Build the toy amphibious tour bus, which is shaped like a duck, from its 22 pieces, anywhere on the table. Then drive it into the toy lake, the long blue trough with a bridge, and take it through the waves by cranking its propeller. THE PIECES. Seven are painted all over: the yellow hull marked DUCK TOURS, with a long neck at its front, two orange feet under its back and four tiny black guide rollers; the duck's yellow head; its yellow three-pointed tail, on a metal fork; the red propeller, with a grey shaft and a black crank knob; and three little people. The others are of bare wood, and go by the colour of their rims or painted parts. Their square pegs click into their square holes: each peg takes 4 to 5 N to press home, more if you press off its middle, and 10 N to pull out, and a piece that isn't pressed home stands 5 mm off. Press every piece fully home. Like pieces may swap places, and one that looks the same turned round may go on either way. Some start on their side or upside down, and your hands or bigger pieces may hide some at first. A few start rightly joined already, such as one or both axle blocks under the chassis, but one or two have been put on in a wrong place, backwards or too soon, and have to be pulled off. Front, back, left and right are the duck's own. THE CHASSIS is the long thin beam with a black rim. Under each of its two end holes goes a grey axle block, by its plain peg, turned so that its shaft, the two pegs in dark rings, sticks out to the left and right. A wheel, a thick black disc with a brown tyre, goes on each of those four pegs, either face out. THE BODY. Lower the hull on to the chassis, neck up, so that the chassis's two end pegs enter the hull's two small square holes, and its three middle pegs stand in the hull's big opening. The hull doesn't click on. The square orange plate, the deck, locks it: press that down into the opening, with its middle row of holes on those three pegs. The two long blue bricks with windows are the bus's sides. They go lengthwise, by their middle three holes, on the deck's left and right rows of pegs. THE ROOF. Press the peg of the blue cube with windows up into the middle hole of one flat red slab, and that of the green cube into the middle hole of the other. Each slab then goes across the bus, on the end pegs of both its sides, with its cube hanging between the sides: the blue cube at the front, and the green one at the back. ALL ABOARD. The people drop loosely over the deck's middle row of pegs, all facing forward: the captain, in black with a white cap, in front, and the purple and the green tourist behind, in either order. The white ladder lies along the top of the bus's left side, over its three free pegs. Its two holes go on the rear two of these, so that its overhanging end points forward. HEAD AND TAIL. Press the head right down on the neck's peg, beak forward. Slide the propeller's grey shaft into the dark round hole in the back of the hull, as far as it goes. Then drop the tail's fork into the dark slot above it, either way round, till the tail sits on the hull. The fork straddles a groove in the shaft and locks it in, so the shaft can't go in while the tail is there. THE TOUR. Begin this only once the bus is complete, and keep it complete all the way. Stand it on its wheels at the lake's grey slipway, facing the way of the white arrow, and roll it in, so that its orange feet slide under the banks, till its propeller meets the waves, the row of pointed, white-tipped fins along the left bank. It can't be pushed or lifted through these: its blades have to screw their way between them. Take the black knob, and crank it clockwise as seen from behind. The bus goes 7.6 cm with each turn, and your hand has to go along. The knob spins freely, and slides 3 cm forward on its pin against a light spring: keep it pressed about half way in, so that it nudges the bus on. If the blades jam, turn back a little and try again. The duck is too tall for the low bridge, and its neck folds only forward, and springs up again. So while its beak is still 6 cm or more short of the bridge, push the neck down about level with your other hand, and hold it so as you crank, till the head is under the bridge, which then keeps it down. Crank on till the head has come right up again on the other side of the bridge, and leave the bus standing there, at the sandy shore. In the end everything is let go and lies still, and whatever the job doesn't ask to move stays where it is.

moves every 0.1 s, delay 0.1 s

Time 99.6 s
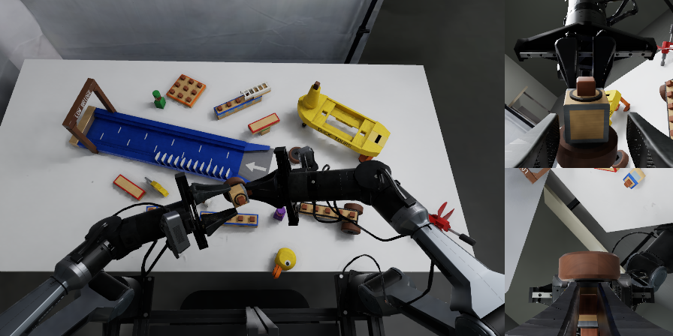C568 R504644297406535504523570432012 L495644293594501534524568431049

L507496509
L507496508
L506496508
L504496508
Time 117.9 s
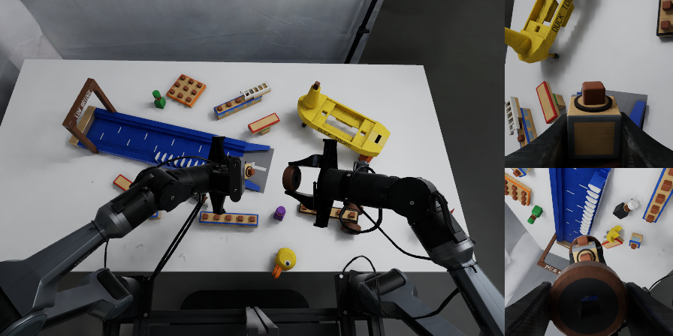C568 R525644303429561534491540409051 L500661315560567544504552415031

R500505505
R500505505
R500505505
R500505505
R500504504
R500503503
R500501502
hold
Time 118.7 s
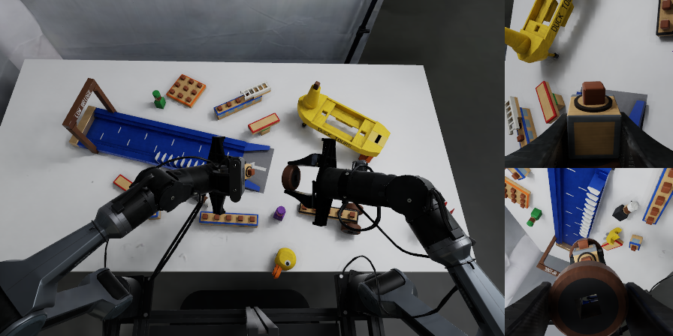C568 R525645303429562534491539408051 L499661315560567544504552415031

hold
R496503502
R493505504500501500490
R488508506
R484511507502501500490
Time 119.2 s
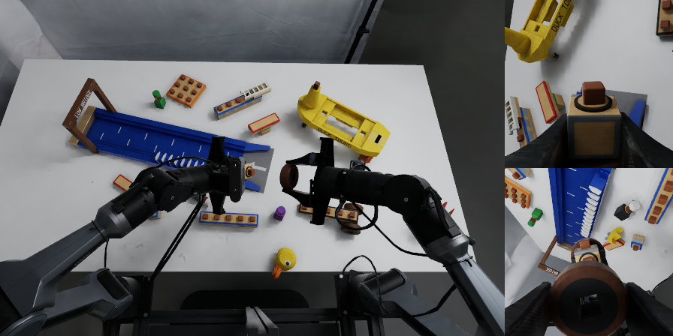C568 R523645304429561534490539408051 L499661315560567544504552415031

R482514508
R481514509502500498490
R481513510502500498490
R483512509502500498490
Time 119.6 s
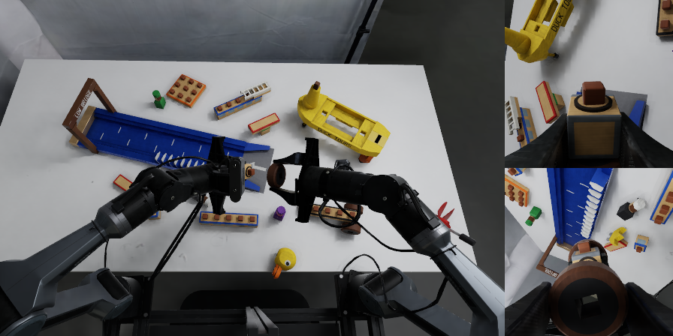C568 R517649306429561535490540409051 L499661315560567544504552415031

R487508508503500499490
R490507506
R492506505
R492506504
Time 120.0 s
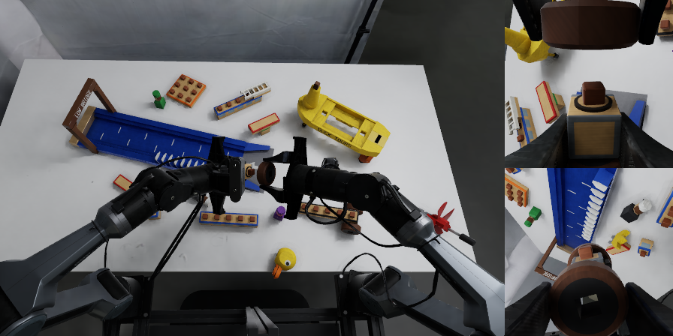C568 R512652309430561536490542410051 L499661315560567544504552415031

R492505503502499499490
R494503502
R494503502
R494503502
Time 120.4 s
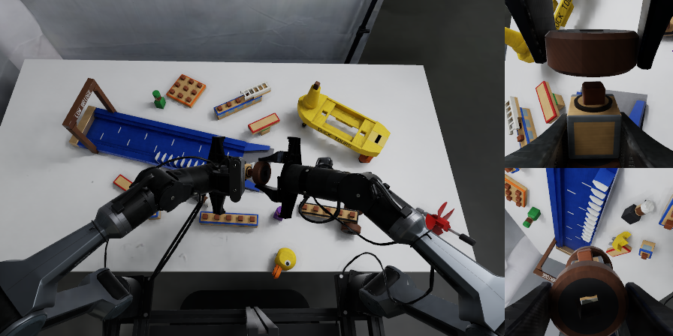C568 R510654309430561536491542410051 L499661315560567544504552415031

R495502502
R497500501
R498499501
hold
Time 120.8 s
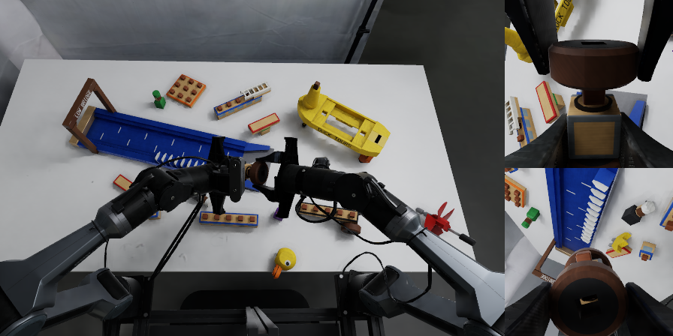C568 R509655310430562536491542410051 L499661315560567544504552415031

hold
R499498501
R499498501
hold
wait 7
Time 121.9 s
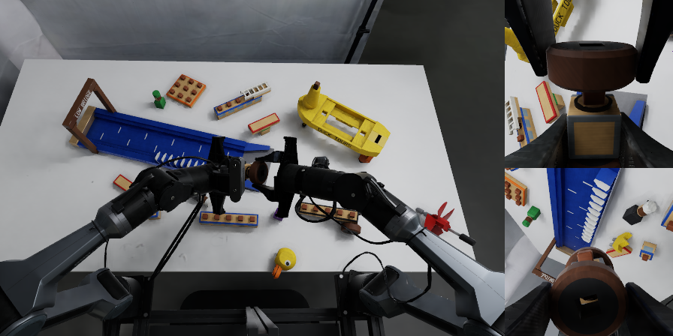C568 R509655310430561536491543410051 L499661315560567544504552415031

hold
R503499499
R505498498
R505498498
R503499497499499499490
R502500496
R500500497
R498502498
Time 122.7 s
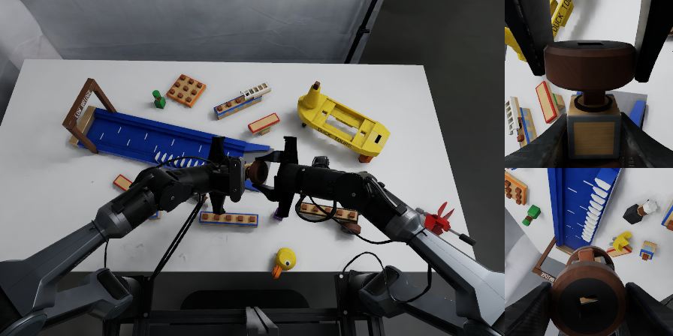C568 R509654310430561536492544410051 L499661315560567544504552415031

R499502498
R500502498
R501502498
R501502498
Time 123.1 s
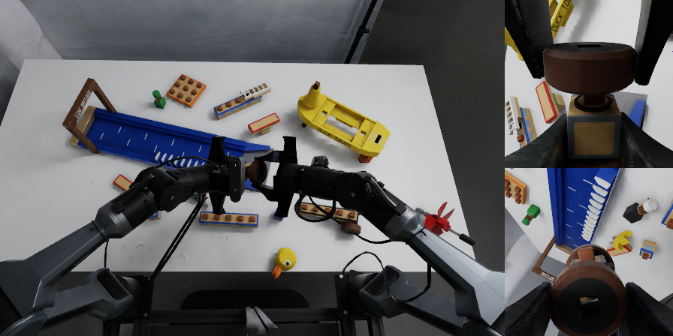C568 R508654310430561536492543410051 L499661315560567544504552415031

R501502499
R501502499
R501502499
R501502499
R501502499
R501502499
R501502499
R501501499
hold
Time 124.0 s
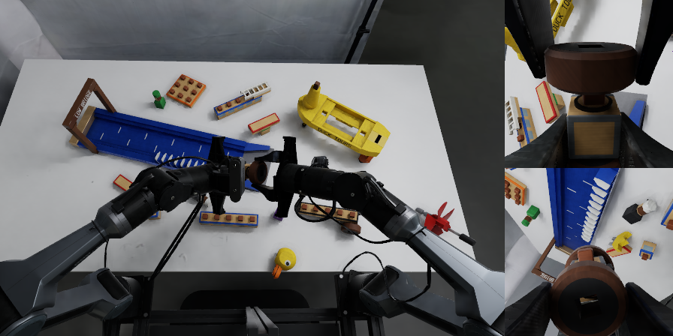C568 R508654310430562536492543410051 L499661315560567544504552415031

hold
hold
hold
hold
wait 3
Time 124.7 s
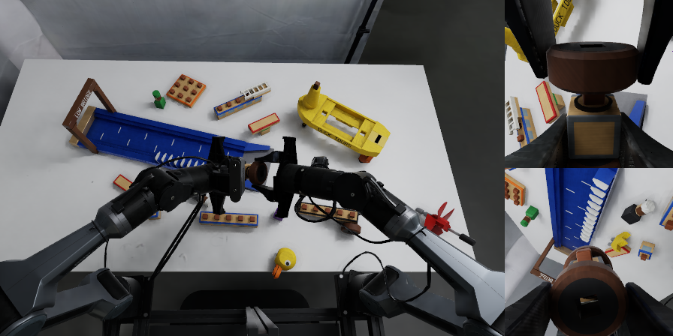C568 R508655310430562536492543410051 L499661315560567544504552415031

hold
hold
R500501500
R500502500501500499490
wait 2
R500501501
R498501502
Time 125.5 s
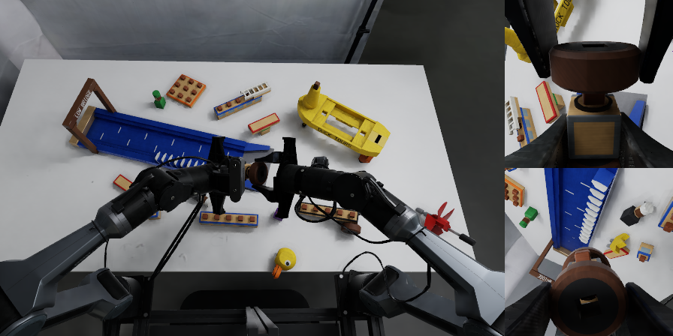C568 R509655310430563535493543410051 L499661315560567544504552415031

R497502502
R497502503
R497501504
R497501504
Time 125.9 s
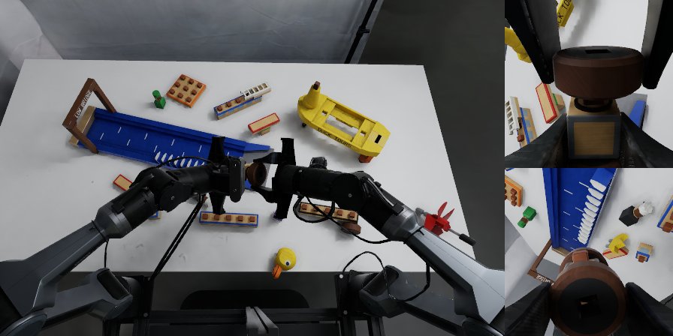C568 R508656309431563535493543410051 L499661315560567544504553415031

R497501504
R496501505
R496501505 L501498500
R496501505 L502497500
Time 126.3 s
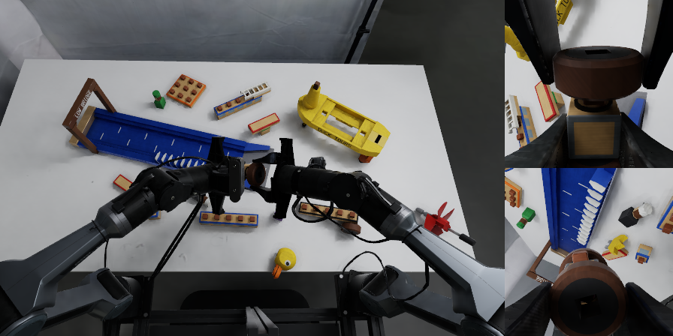C568 R507656310431563535493543410051 L499662315559567544503552415031

R496500504 L502497499
R497499504 L502497499
R497499503 L502496498
R497499503 L503496498
R497499503 L503496498
R497499503 L503496498
R497499503 L503496498
R497499503 L503496498
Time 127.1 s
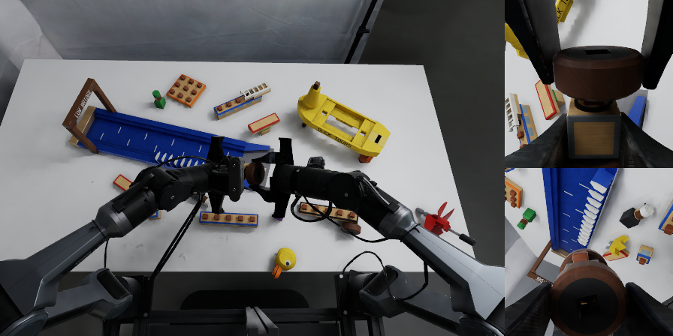C568 R507657310431563535493543410051 L499662316559568544503553415031

R498499502 L503496498
R498499502 L504496497
R498499502 L504496497
R501497503 L504496497
R503496505 L504496497
R504496505 L504496497
R503496504 L504496497
R502498503 L503496498
